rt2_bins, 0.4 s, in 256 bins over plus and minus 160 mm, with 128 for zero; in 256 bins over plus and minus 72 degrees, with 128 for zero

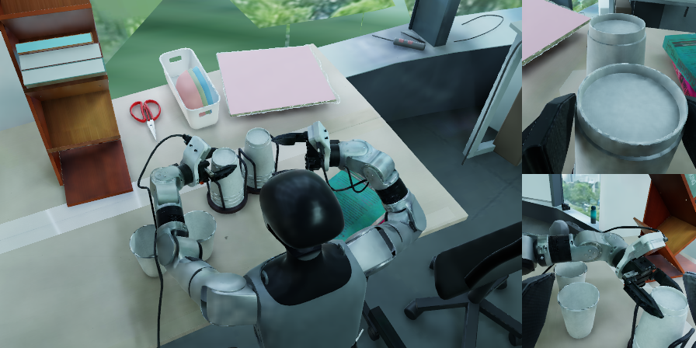R 271 -68 281, 37 93 -1, 93 -37 8, 83. L 411 2 158, 27 -94 -21, -96 -28 2, 62. Camera -391 246 1117, 58 -25 -77, -38 -92 1

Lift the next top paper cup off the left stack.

0 128 128 128 128 128 128 1 128 128 155 128 128 128 94
